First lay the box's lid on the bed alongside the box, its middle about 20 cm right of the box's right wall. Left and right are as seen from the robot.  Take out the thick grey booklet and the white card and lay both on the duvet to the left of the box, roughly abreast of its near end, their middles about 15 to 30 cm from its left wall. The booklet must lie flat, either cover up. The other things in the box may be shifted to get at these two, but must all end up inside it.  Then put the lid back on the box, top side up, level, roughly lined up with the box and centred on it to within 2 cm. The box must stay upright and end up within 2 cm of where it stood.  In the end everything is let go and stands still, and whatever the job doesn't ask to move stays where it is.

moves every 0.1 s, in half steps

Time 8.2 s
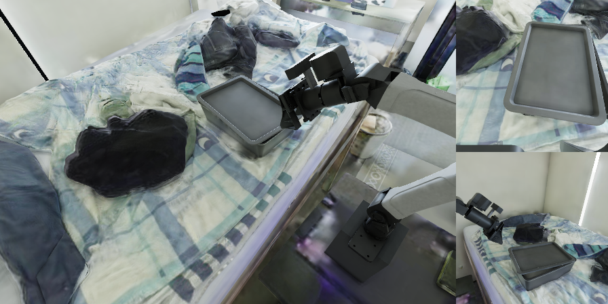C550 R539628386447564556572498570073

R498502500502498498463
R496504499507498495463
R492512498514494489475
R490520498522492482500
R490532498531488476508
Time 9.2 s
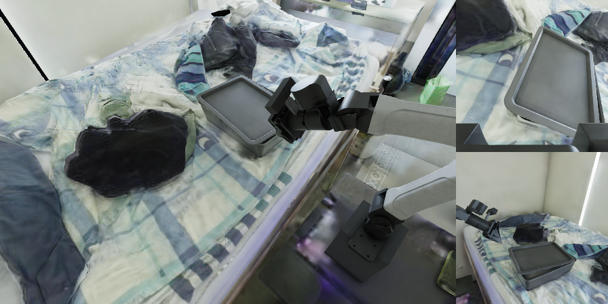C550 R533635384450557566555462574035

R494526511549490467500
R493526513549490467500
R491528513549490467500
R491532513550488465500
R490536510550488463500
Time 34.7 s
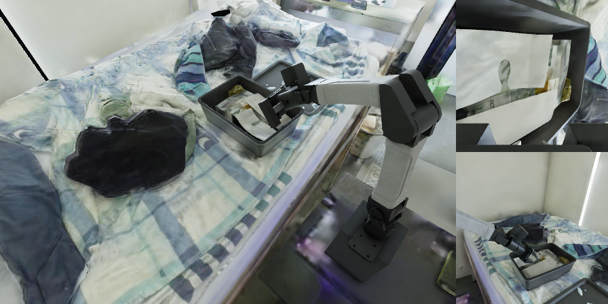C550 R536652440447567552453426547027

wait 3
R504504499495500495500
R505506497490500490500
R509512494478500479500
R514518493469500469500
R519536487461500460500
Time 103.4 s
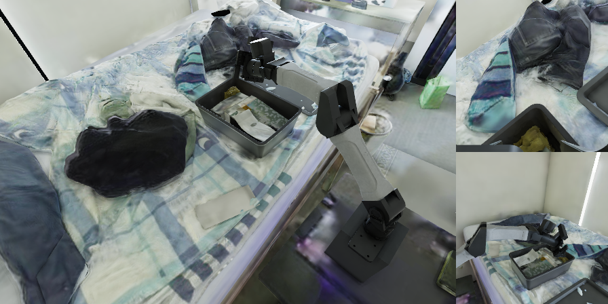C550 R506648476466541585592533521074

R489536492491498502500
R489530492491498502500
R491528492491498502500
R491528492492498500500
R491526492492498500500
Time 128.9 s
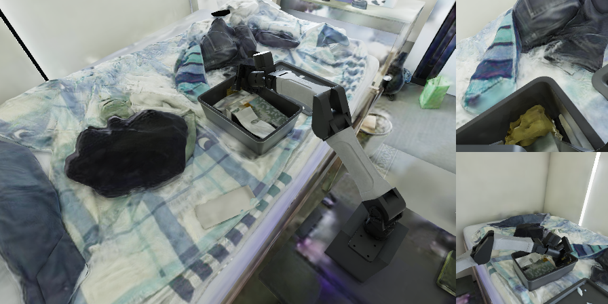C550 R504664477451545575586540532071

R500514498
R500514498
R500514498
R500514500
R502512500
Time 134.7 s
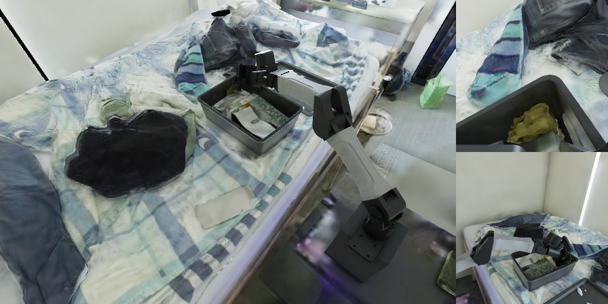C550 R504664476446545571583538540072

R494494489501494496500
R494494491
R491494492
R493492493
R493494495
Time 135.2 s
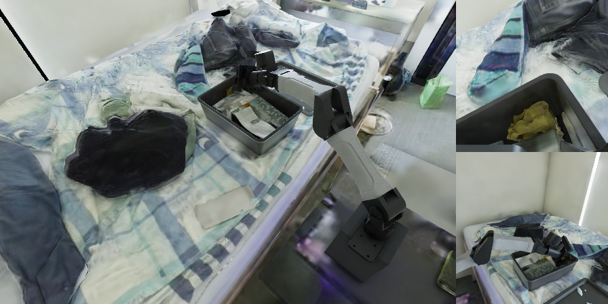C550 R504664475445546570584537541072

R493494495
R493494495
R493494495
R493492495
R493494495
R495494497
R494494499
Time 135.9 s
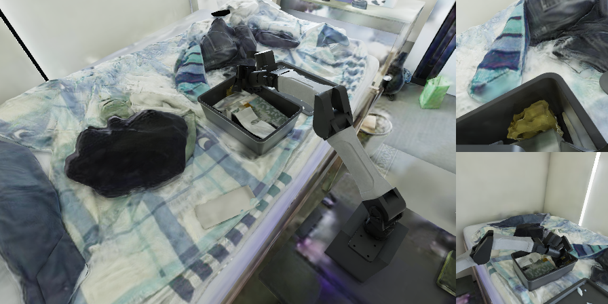C550 R504664475445547569583536542072

R494494499
R494492499
R494494501
R494494501
R495492503
R495494503
R495492503
R494488499502496502500
R493484495502494500500
R494478491504488501500
R493472486504484501500
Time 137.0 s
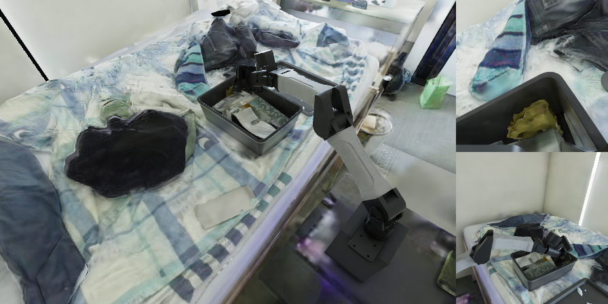C550 R504664474444548568583536543073

R494474489504486501500
R495474493506490501500
R496474497506492501500
R496474499506494501500
R496474501505494503500
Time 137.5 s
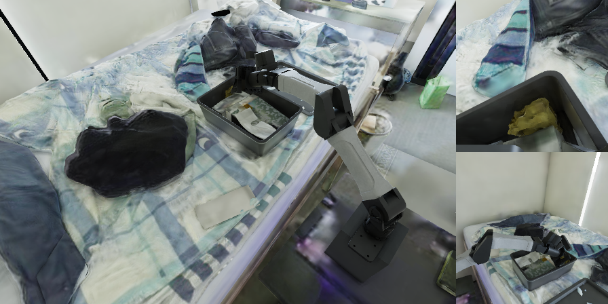C550 R504664472443549566582536545073

R496474501505494503500
R496474501505494503500
R496476501505496503500
R497476504505498503500
R499478506505500503500
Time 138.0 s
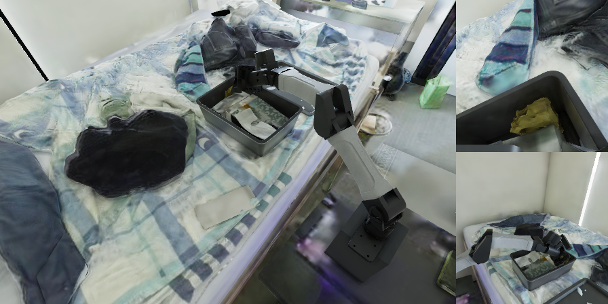C550 R503663471441549564581536547074

R498482508505500503500
R500488510505502503500
R502494513506504501500
R504498513504504501500
R504498513504504501500
R504498513504504501500
R504498513504504501500
R504500513504504501500
R504500513504504501500
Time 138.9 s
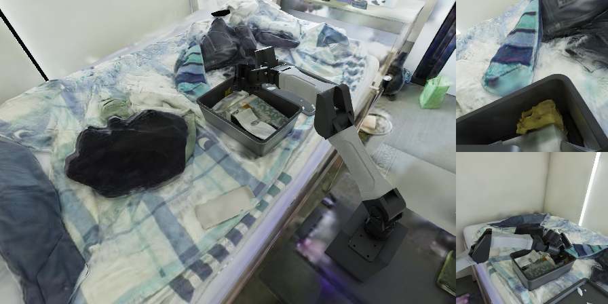C550 R502661471439548563579537548074

R504500511504504501500
R506502511504504499500
R506502511
R506506509
R506506509
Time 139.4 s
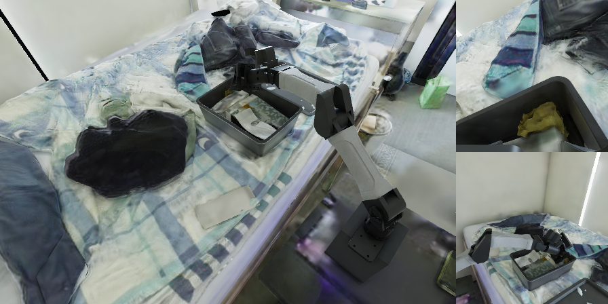C550 R502660471439547564579537548074

R507506507
R507506507
R505506505
R509508506
R515512507
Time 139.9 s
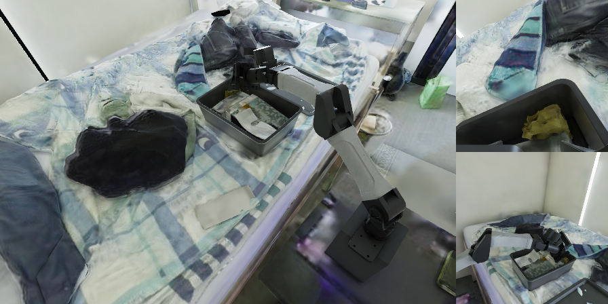C550 R501659471438545565579537549074

R517514507
R513514507
R522516514499512494500
R528516522502520492500
R529516520502518492500
R522524514499514494500
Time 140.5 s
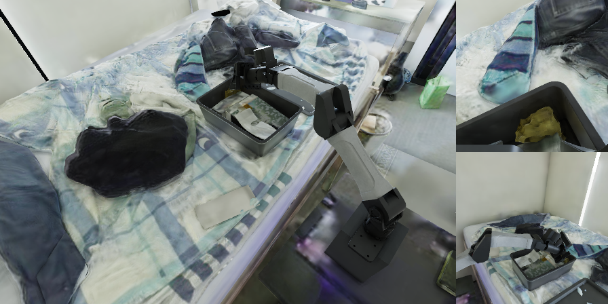C550 R503660473443545569582534546074

R515530507497508495500
R511530504495504495500
R508534500495502495500
R507540497493500495500
R505542495493498495500
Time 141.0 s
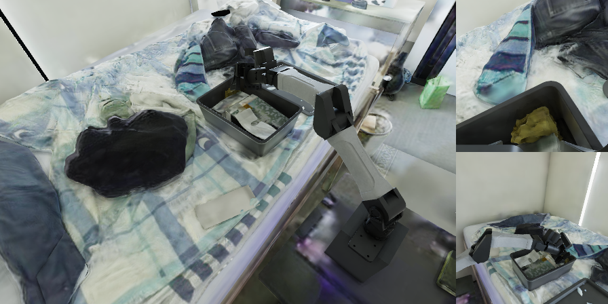C550 R503661474445546569583533545074

R503546495493496495500
R503544495493496495500
R505538495493498495500
R505530495495498497500
R505522495495498497500
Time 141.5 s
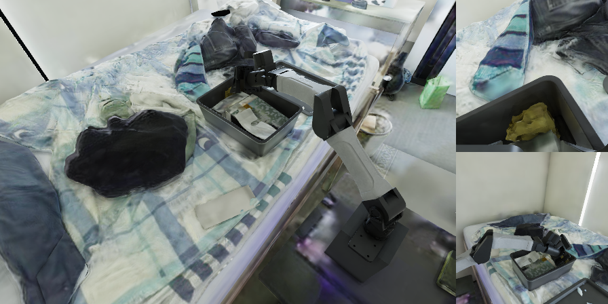C550 R503664474445547569583532545074

R505522495
R503520495
R505520495
R503520495
R503518495
R503516496
R505516497
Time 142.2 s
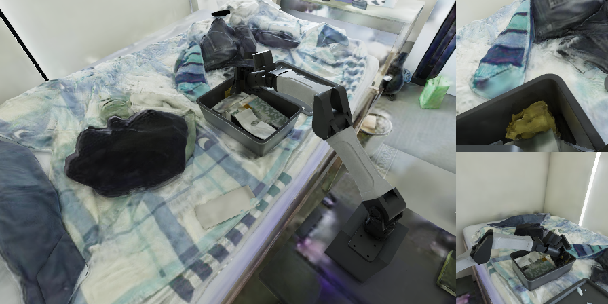C550 R503665473444548568583532546074

R504514499
R504512499
R506510501
R506508501
R506508501
R504508501
R504508501
R504508501
R504508501
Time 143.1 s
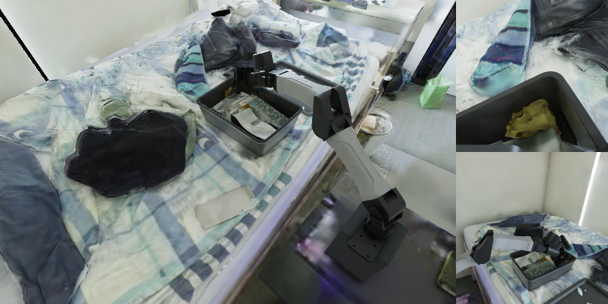C550 R503665473444549567583533546074

R504506501
R504506501
R504506501
R502506500
R502506500
R502506500
R502506500
R502506500
R493498493499494504500
R483490484499488506500
R485490485499488506500
R485492485499490506500
R485492485499490506500
R485492485499490506500
R487492485499490506500
R485492485499490506500
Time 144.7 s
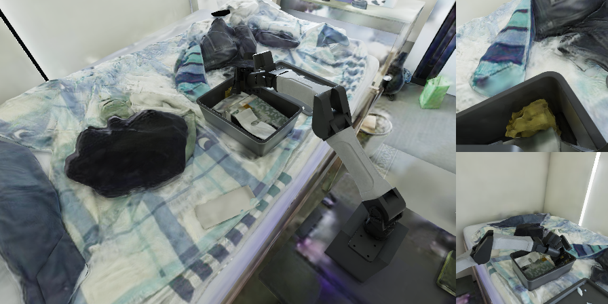C550 R503666473444549567583533546073

R486492487499490506500
R486492487499490506500
R485492485499490506500
R487492485499492506500
R486492487499492506500
R486492487497492505500
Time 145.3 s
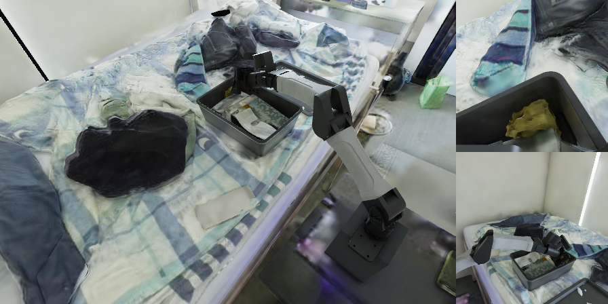C550 R503665473443548567582533546073

R486492487497492505500
R486492487497492505500
R484492487497494504500
R484492487500494502500
R484492487
R486492489
R486492489
R486494489
R486494489
R486494489
R488494489
R489494492
R489494492
R489494492
R489494492
R491494492
R493494493
R493494493
R493494495
R493494493
R493494495
R493494493
R493494495
R493494495
R493494495
R490494490500494502500
R486494487497492504500
R487494485497492504500
R487494485497492504500
R487484485499490504500
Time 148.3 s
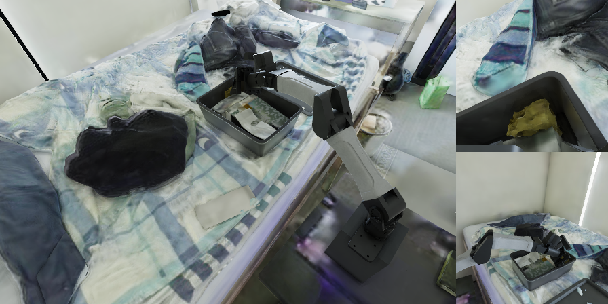C550 R503665473442548566582533547073

R487474485501490504500
R485468483504488503500
R483462480504486503500
R482458478505484503500
R482450476505482503500
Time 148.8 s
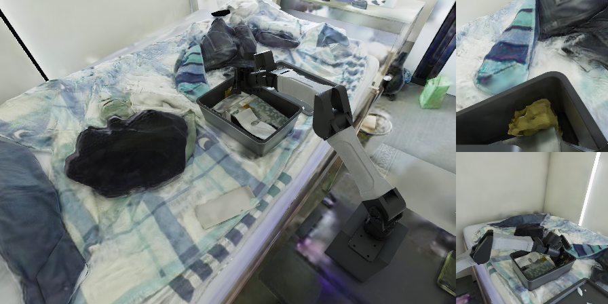C550 R503665472441548565581533549073

R479444473507480504500
R479438471507480504500
R478434469509480504500
R476430469509480504500
R476424467512478502500
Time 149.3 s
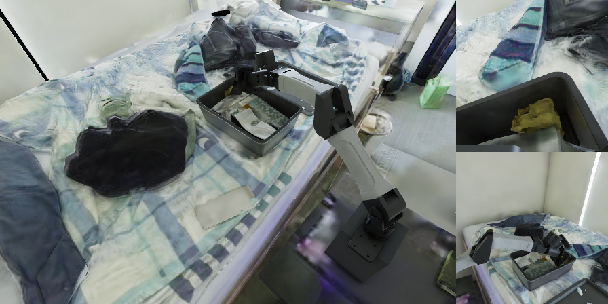C550 R503665471438548562578531555073

R474416464512476502500
R473410462514472503500
R471404460516470503500
R470398457518468504500
R470392457520466504500
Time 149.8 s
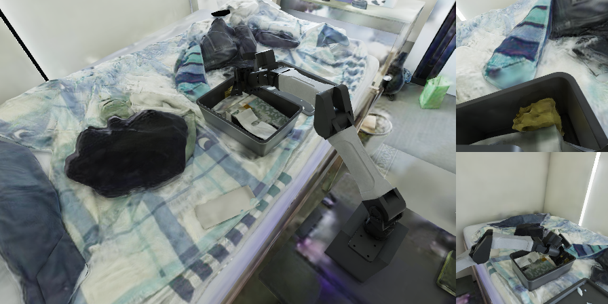C550 R503664470435548559575528560073

R470388455519468506500
R469390461519474506500
R466394465519478508500
R467400469519480506500
R469400471521482506500
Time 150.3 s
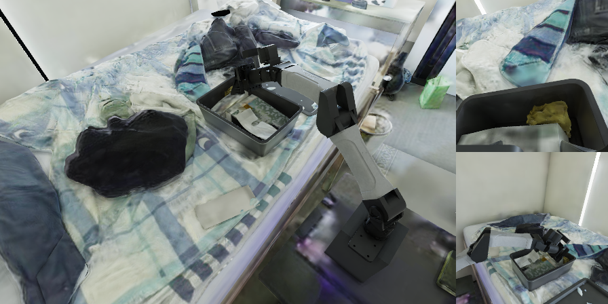C550 R503659467428546552567524571074

R467394469521482508500
R468388467520482510500
R467382463520482510500
R467376463520480510500
R465374460522480511500
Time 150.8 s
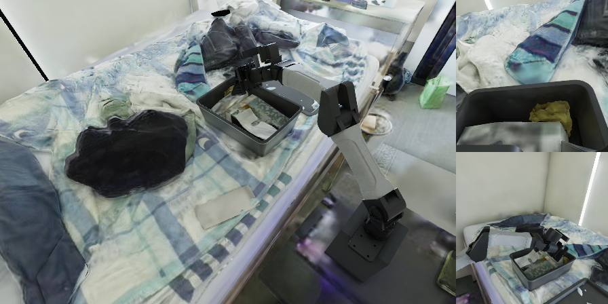C550 R503658465426547549563520575074

R465372458522478511500
R468368455522478511500
R471372453519480508500
R483384462518488504500
R507404487519498496500
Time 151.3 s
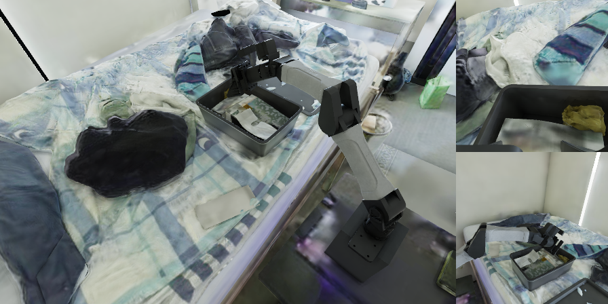C550 R498652455419546536550524583074

R526420503520506492500
R536422513522510490500
R538422516524510491500
R538422516525508489500
R540428516525508489500
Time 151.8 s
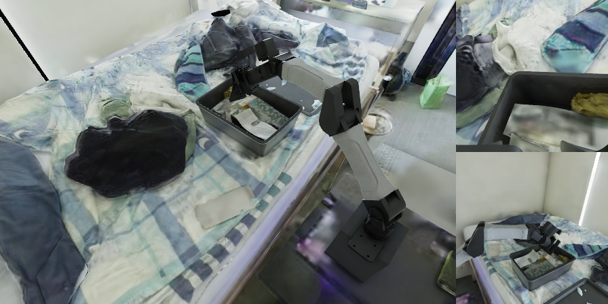C550 R500654448421554528547524585074

R540434514523508486500
R540434516525508487500
R534428523526508491500
R532428525528508491500
R531430527528508491500
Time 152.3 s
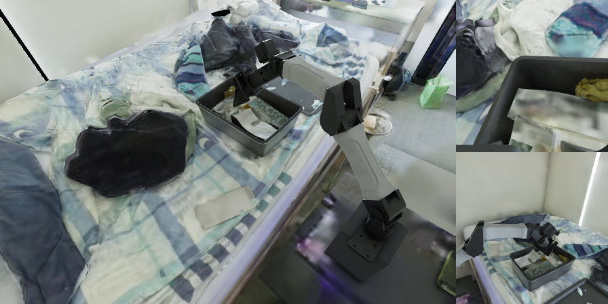C550 R503656444424560523545524586074

R531430529528508491500
R528426532529510496500
R529426536530512494500
R529426540530514494500
R533430541530516492500
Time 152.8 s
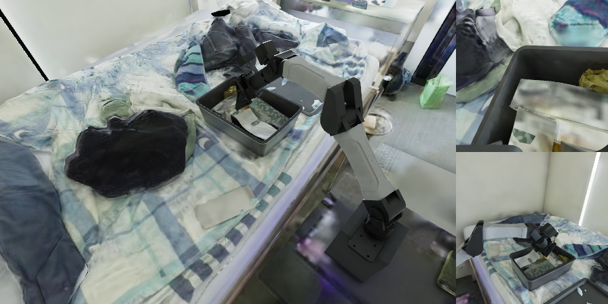C550 R506658441426564519544525586074

R532430545530518492500
R529426549532518494500
R527424550534518494500
R524422552533516496500
R522420551535516497500
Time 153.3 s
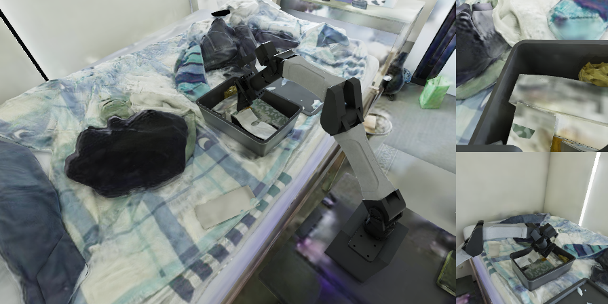C550 R507659440428566519545524586074

R520420551535516499500
R519422549533514498500
R514438544529512500500
R510470533519510498500
R506502520507508495500
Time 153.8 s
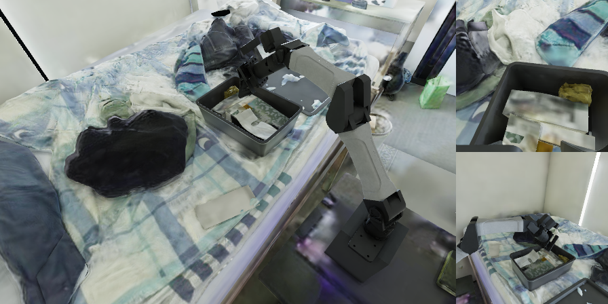C550 R509646447428561534550511586074

R503522507499504496500
R500524500495502497500
R498522498495500497500
R497522495494498499500
R497522495494498499500
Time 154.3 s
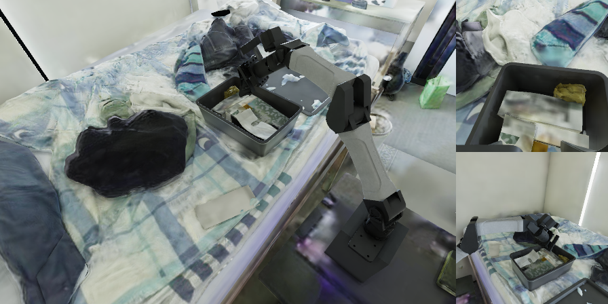C550 R510646448430561536551509585074

R497522495494498499500
R497520495494498499500
R497518495
R497510495
R497498495
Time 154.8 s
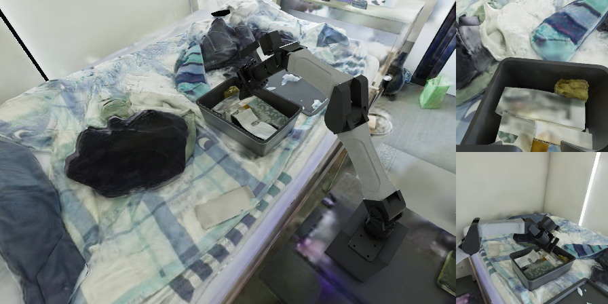C550 R510650448430563534551511585074

R497492495
R499492496
R498494498
R500496498
R500496498
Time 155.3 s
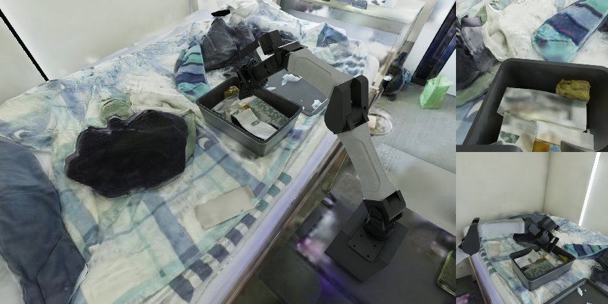C550 R509649447430563533551511585074

R500496500
R500496500
R500496500
R500496500
R499496506502506502500
R498496512502510502500
R492496529505524507500
R489498545506536509500
R488500559508548512500
R483486566511554514500
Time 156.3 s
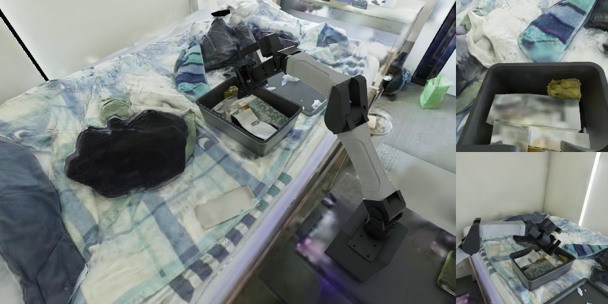C550 R509652452434561543562513577074

R480480571515556517500
R479484575513558517500
R481500576513556519500
R482518580513552519500
R484536580515540517500
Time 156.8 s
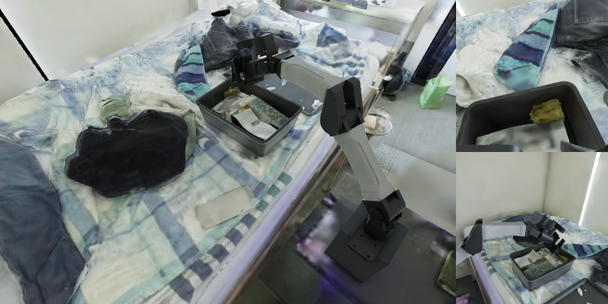C550 R504649463443551565580515558074

R485542575515530515500
R487536567515522515500
R492516549514516513500
R491500545516512513500
R492494541516510511500
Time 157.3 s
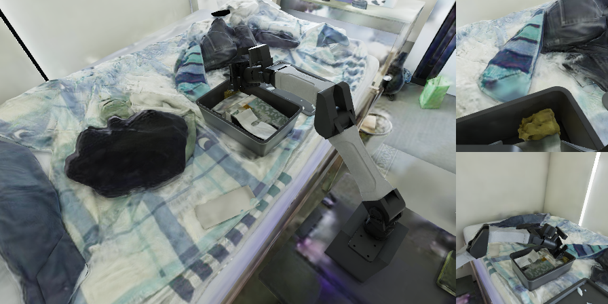C550 R501656471446544572584517552074

R490502539516508511500
R493516535513508509500
R496524532509508506500
R498526530507508505500
R500526531507508505500
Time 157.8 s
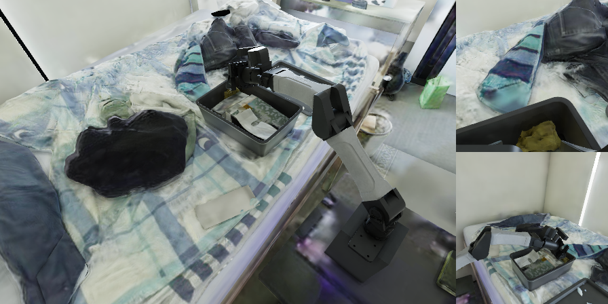C550 R499657475445538574583518553074

R500518531507508505500
R503508527507508505500
R506502524507508505500
R508500520505508503500
R509502518504508503500
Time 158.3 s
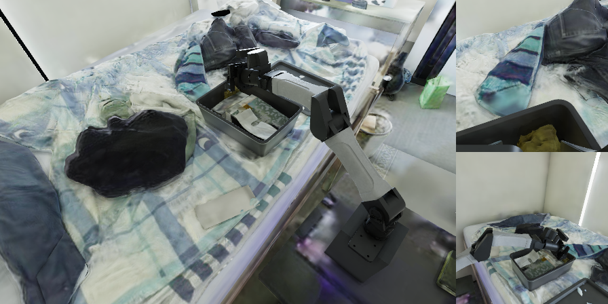C550 R498658476445536575583518553074

R509506516502508502500
R509506516502508502500
R509510514502508500500
R506510509
R503508505
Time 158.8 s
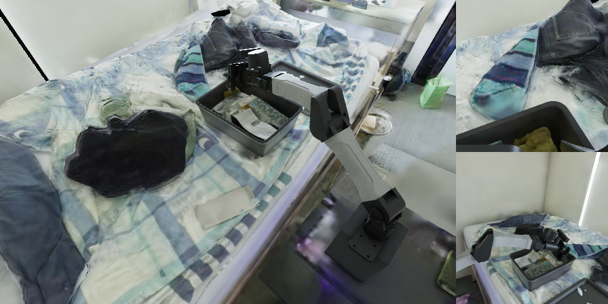C550 R499658478447534578585518550074

hold
hold
hold
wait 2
R496506497503494496500
R492508498507492493500
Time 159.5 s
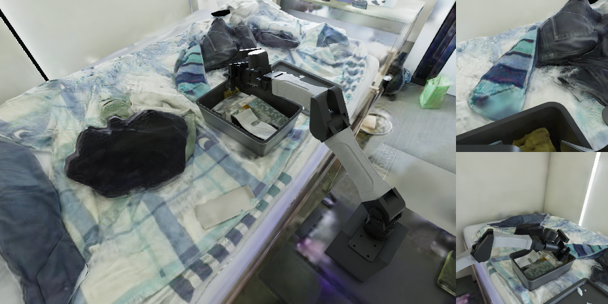C550 R499658479448534578585517549074

R488516500513486486500
R485526501518482481500
R488534500514484482500
R488536500511486486500
R489530496506488489500
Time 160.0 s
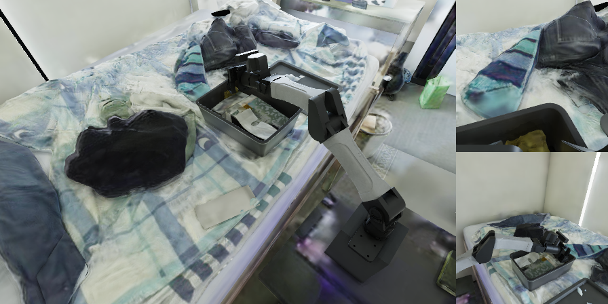C550 R499662481447531579584508554074

R487524495505490493500
R487524493503492495500
R487530493501492494500
R489536494499492494500
R489538492499494494500
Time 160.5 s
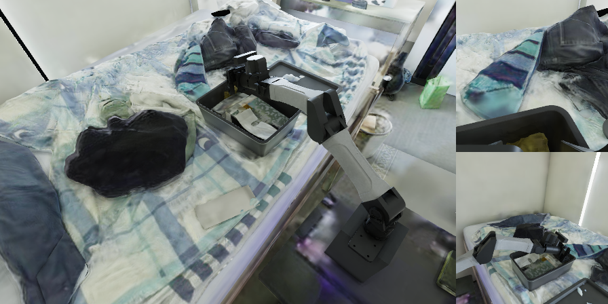C550 R498662481446529579583505556074

R493536493497494493500
R494530491497494495500
R495520493499494496500
R495512493499494496500
R496512491499494496500
R493512493499494496500
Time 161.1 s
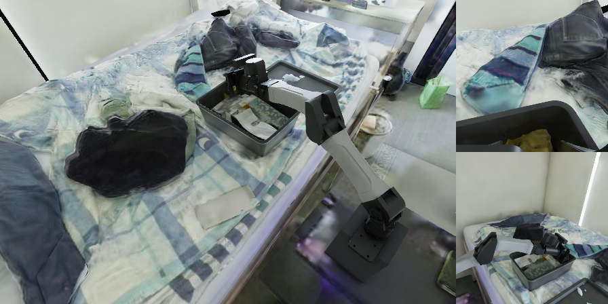C550 R497665481445530578583505556074

R495512493499494496500
R497512493
R499510496
R499506496
R500506498
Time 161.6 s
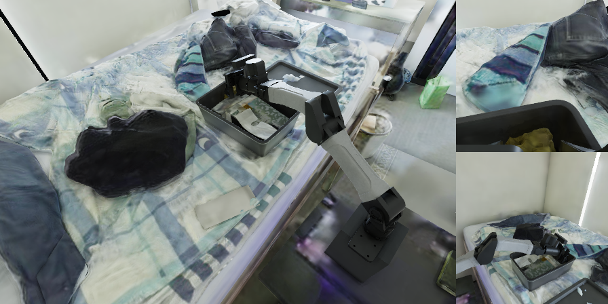C550 R497666481444530577581503558074

R502506498
R502506498
R502504498
R500504498
hold
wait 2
